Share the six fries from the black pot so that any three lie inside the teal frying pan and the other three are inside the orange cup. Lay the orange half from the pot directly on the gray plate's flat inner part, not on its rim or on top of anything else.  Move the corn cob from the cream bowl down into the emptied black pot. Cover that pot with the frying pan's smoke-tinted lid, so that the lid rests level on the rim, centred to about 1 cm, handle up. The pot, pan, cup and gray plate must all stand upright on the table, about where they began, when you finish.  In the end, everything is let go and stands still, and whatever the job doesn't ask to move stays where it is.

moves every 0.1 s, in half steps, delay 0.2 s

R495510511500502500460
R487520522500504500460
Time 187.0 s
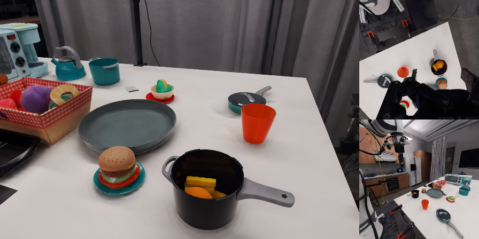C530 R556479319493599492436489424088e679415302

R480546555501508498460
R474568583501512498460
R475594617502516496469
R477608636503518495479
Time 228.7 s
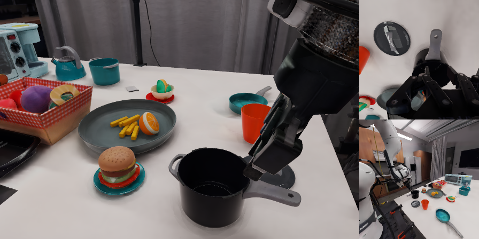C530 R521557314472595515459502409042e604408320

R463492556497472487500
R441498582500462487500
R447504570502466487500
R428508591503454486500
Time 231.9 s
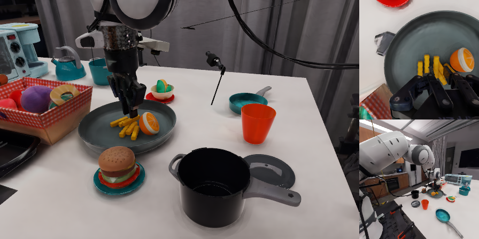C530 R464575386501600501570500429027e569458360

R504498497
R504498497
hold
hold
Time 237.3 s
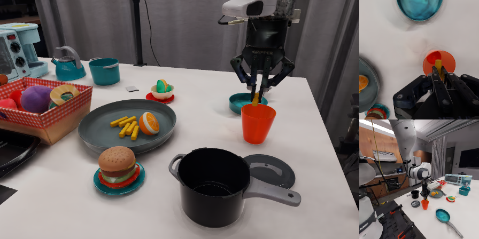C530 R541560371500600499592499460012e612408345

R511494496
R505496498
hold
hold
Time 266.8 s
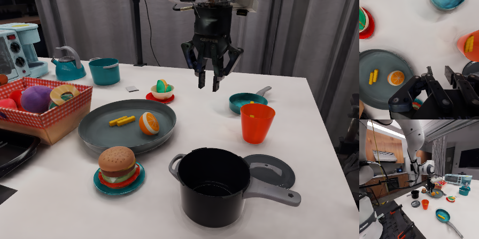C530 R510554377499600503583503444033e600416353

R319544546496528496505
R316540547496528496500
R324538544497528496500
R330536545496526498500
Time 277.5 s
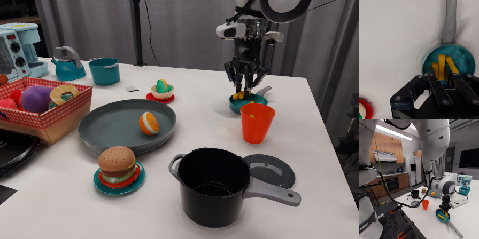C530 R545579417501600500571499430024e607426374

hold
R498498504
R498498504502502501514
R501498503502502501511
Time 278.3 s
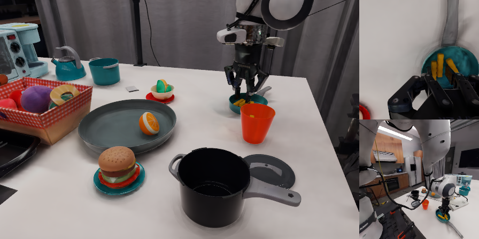C530 R546581417500600500571500429035e606428375

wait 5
R502482496
R502466496
R492434498501508498500
R485408499499516497500
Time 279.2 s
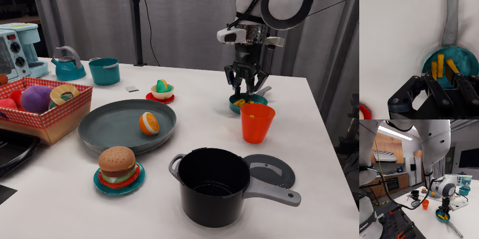C530 R545581418500600500570500429035e606427375

R457414505499546497500
R432430515499572497500
R411454521499590497500
R400474526497598496500
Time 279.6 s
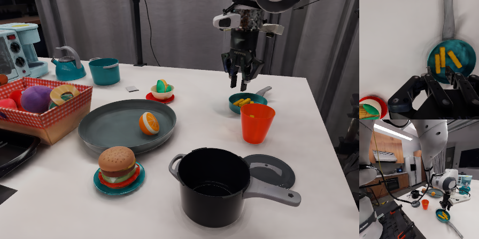C530 R540571419499600501559501419035e606424371

R397484531496604498500
R395492537495606497500
R395498541495606497531
R393500545496606496531
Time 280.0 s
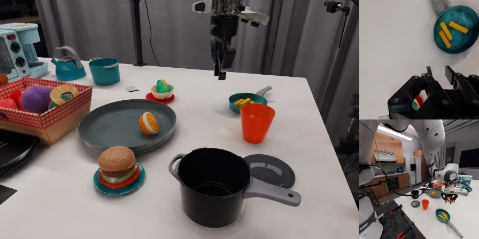C530 R525563422499600502513502401035e600425367

R390502546496606496528
R387502547497608496518
R389506548497606496509
R389510548497606496500
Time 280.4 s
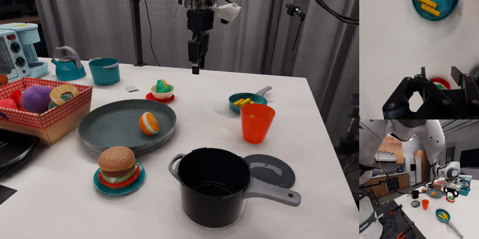C530 R509560427499600501459500409061e591431367

R398518548497600496500
R403524548497592496500
R420528545497578496500
R433528540497566496500
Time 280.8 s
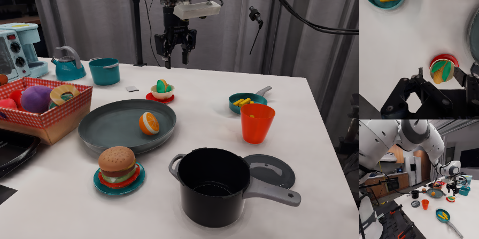C530 R493558431499600501419500442066e581441366

R455526536497548496500
R471524530497536496500
R488520525497522496500
R498518521497512496500
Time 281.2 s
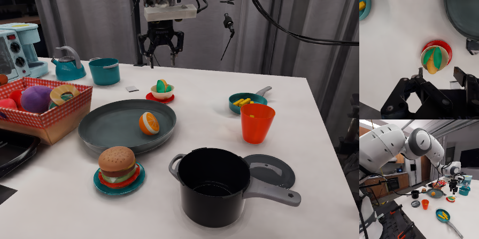C530 R483559434499600501405499470066e575453367

R505516516497508496500
R511514514496506496500
R512514513496504496500
R514514512496504496500
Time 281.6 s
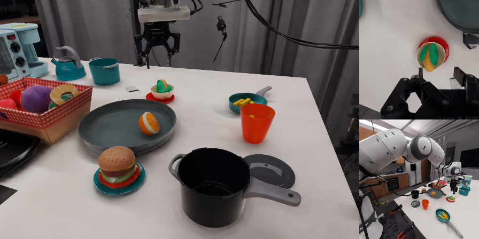C530 R480560436498600502403499476066e573457367

R510514512
R507512508
R504506506
hold
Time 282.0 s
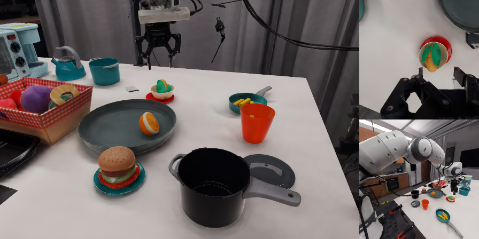C530 R481561437500600500403500477066e573459368

hold
R499496497
R500496496
R500498496
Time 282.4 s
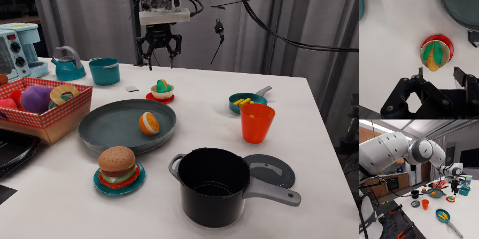C530 R482562438501600500402501478066e573460368

R500498496
R502498496
hold
hold
hold
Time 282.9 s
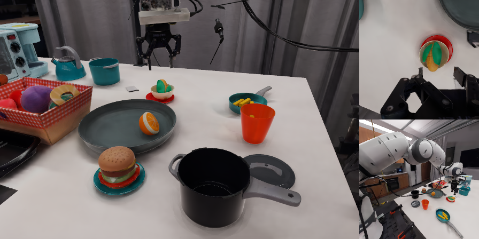C530 R481562437500600500402500478066e573460368

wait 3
R498514495500498500500
R496530491
R497550487500496500500
R497568487502494501500
R499574493504494502500
R498572499505496503500
R498558504505496503500
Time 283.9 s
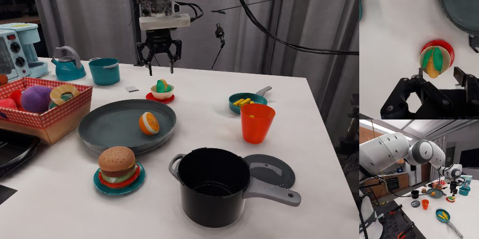C530 R482567434501600498403501477066e573462369

R499544506505496503500
R499534506505496503500
R499528506505496503500
R496522507507496504500
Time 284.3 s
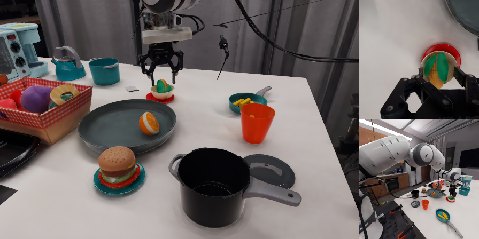C530 R483574433502600497403501477066e572464369

R496516509507496504500
R494514508505496503500
R494510508505496503500
R494510508505496503460
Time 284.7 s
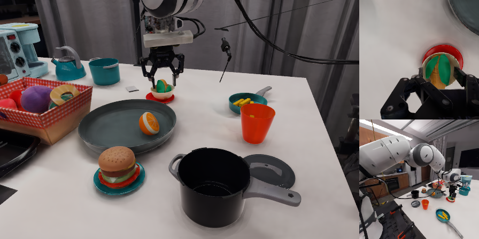C530 R484576433501600497403501477066e572465369

R494510508505496503460
R496510507505496503460
R497508505504496500460
R500506504503496499460
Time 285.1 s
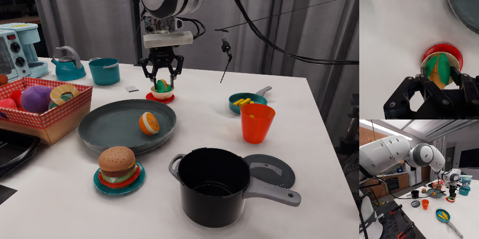C530 R483577434500600498403500477047e572465369

R500502504503496499467
R500502504503498499467
R500502504503500499467
R501502503
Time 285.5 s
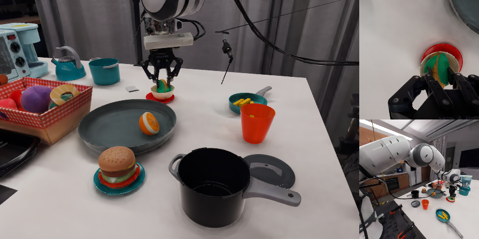C530 R483577434500600499403500476033e572465369

hold
hold
hold
R502484501
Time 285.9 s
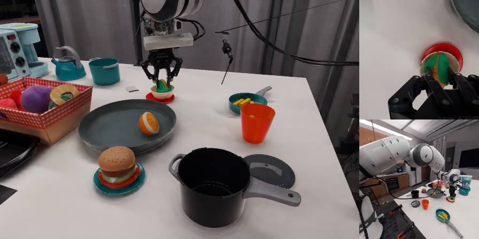C530 R483577434500600500403500475033e572464368

R504468502
R505428494
R504388487498500499490
R515354447498496499490
R529336410496492496490
R551362358495486493490
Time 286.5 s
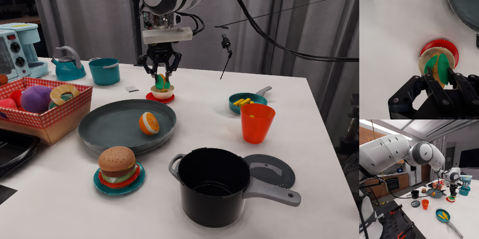C530 R481571435498600502403499475033e573460367

R565392320493484492490
R579434296495480493490
R583462289496480496490
R585478290496480498490
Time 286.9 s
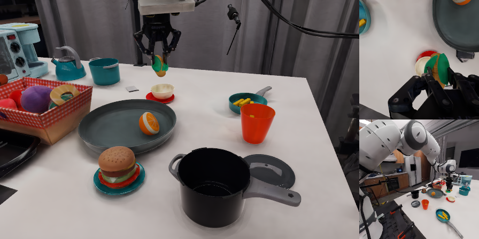C530 R482553420499600502405500468033e577442360

R586482292496482498490
R584480296498482499490
R581478301500484500490
R579476305500484500490
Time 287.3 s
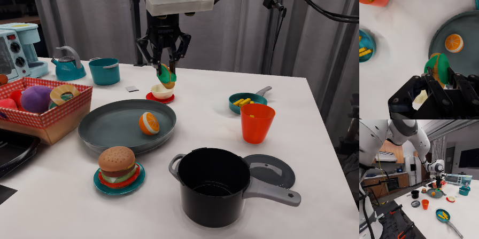C530 R489552391500600500410500457033e583427348

R577476306500484500490
R575476309500482500490
R573476313502482501490
R569480322502484501490
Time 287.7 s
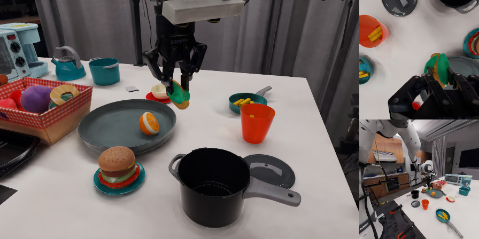C530 R497552363501600499415500448033e589418338

R562482330502484501490
R554488355502488501490
R547494378502490501490
R542496416502494501490
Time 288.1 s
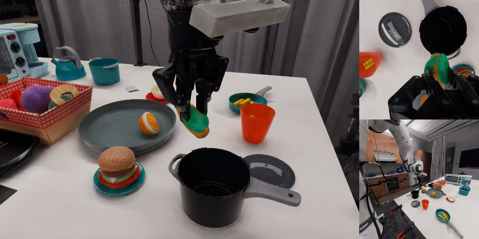C530 R503552336501600499421500439033e594413330

R538496445
R529492472
R522488487
R517484493
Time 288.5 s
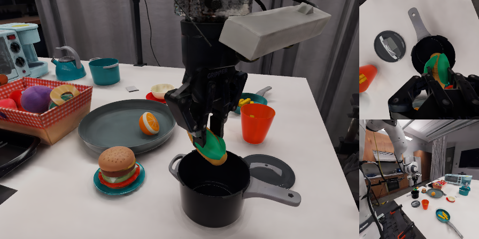C530 R508554322501600499424500435033e596412326

R514484494
R512484495
R509488496
R507494499
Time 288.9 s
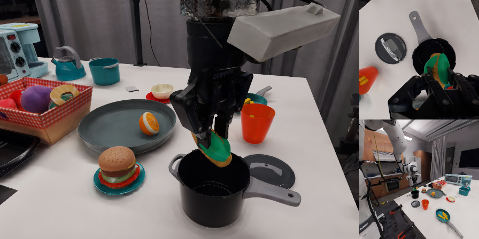C530 R509553321500600499423500436033e597411326

hold
hold
R499504502
R497504501
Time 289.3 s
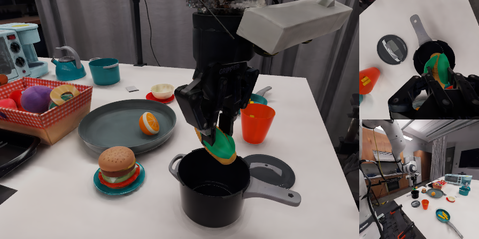C530 R510552321500600500423500436033e599410325

R497502501
R497504501
R496504498
R496504498
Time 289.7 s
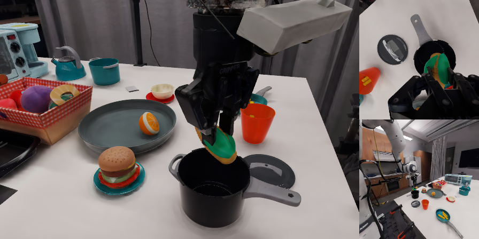C530 R511552321500600500423500436033e599410326

R496504498
R496504498
R497502501
R496502500
R496500500
R496500500
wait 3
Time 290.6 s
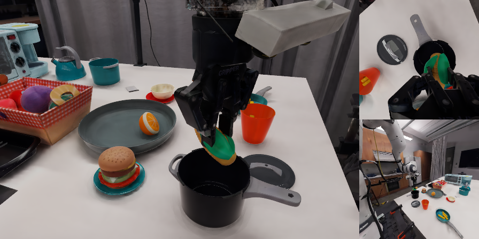C530 R510552321500600500423500436033e599410326

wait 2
R496514498
R489528495
R487554494
R486574493
R485588495
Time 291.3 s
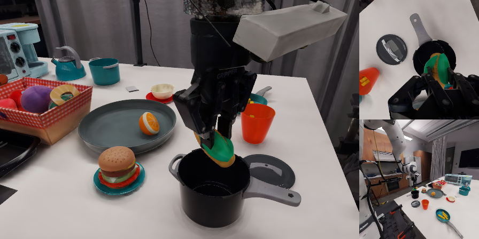C530 R510554321501600500423501436033e597411326

R487594496
R487594498
R487590498
R494572499
